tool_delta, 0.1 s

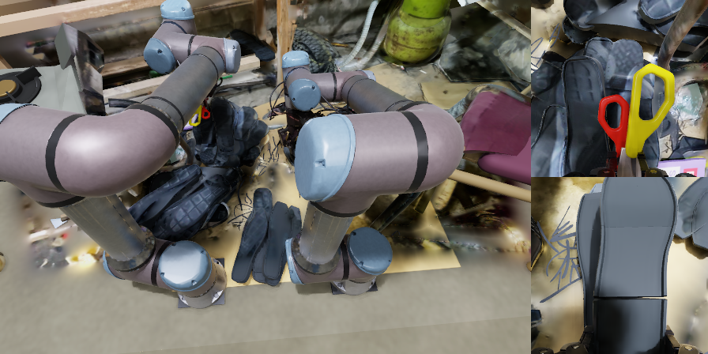R 112 795 600, 11 96 -27, -92 -1 -40, 59. L -224 693 718, 0 100 -1, -99 0 -11, 18. Camera 914, -1 85 52, 100 1 0

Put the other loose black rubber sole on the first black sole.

R478475534504477483460 L500500500500500500482
